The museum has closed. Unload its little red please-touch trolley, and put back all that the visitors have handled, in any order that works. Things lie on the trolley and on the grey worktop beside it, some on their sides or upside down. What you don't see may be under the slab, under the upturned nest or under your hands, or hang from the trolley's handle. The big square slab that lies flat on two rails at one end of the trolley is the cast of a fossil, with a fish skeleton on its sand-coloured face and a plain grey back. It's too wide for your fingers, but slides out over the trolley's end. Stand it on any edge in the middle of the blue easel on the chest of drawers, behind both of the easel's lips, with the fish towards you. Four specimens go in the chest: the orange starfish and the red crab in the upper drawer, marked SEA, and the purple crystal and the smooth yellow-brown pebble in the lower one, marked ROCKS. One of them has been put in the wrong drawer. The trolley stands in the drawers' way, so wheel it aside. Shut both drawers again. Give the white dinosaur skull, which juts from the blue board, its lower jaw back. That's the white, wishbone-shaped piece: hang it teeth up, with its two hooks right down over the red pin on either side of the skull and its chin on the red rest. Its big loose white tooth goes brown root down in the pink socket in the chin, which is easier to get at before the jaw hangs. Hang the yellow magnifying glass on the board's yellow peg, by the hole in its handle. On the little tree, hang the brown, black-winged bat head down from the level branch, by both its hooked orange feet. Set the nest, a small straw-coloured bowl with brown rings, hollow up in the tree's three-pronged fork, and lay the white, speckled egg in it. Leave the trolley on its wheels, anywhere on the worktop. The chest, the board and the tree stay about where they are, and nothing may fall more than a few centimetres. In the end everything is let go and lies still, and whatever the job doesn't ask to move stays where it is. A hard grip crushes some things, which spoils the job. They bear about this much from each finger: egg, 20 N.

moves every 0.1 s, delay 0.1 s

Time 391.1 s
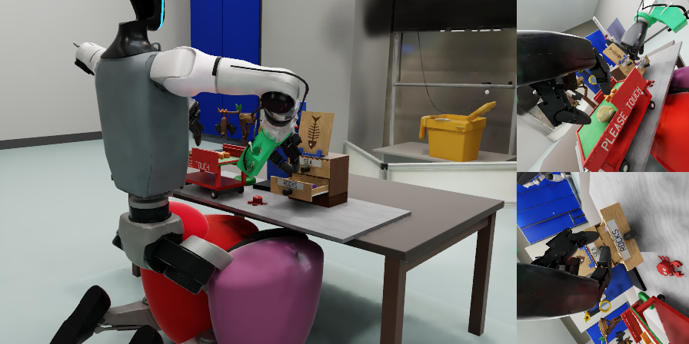C512 R519561540570570517451529582019e509509477 L448551583532587538423501564051e391493571

R501495503
R501495503
R501496503
R501497502
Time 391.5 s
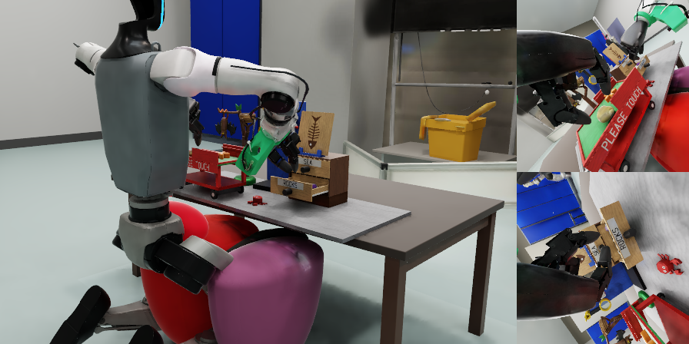C512 R519561540570570517451529582019e509509477 L448551583532587538423501564051e391493571

R500498501
R500498501
hold
hold
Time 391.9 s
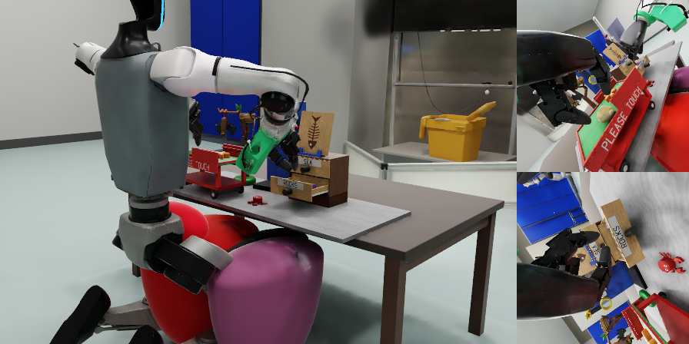C512 R519560540570569518451528582019e509509477 L448551583532587538423501564051e391493571

hold
hold
L502507503
L505513506500498500500
L505516508
